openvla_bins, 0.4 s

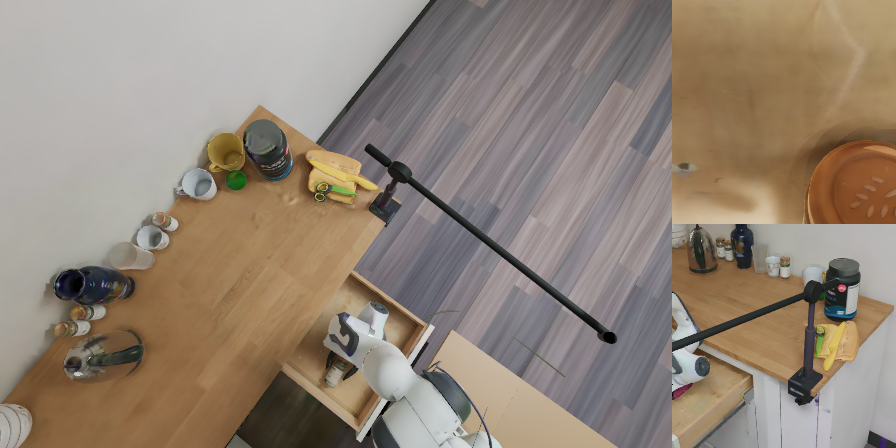R 3 551 1303, -42 80 42, 86 51 -11, 66. Camera 1230, 0 -21 -98

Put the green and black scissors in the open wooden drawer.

128 128 128 127 127 128 218
